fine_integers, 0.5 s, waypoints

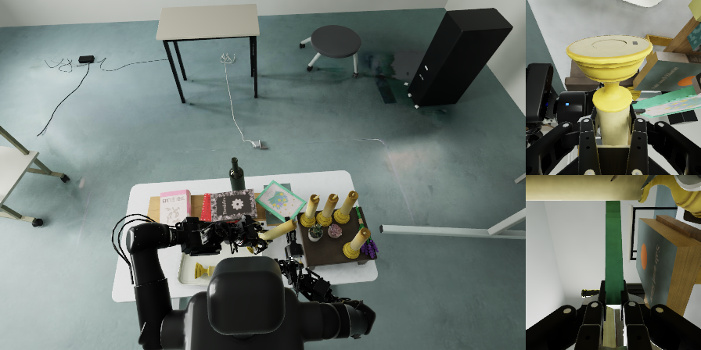R 416 -176 209, 99 12 1, 1 0 -100, 15. L 336 -88 243, 22 -71 -67, 97 23 7, 41. Camera -82 -48 1383, 53 -2 -85, -4 -100 0
41615,-17608,20904,-12527,11180,-11247,1541,33582,-8756,24250,15116,18472,-5845,4091

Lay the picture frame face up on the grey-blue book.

41419,-17425,16299,-12592,11302,-11182,0,33582,-8757,24251,15115,18483,-5835,0
